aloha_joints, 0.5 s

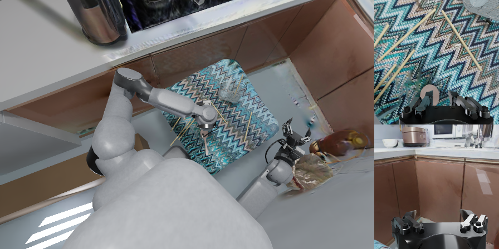R joints -56 82 29 97 5 -27 -7, 657 -198 274, 95 14 -27, 15 -99 0, 88. L joints 18 -48 47 -106 -139 -18 -73, 382 122 81, 16 -3 -99, 69 -71 13, 29. Camera 100 9 1148, 19 19 -96, 71 -71 0
[0.310, -0.837, 0.826, -1.846, -2.428, -0.319, -1.273, 0.33, -0.984, 1.438, 0.509, 1.693, 0.087, -0.464, -0.130, 1.00]

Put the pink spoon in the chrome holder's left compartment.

[0.322, -0.852, 0.797, -1.732, -2.600, -0.257, -1.260, 0.35, -0.984, 1.438, 0.509, 1.693, 0.087, -0.464, -0.130, 1.00]
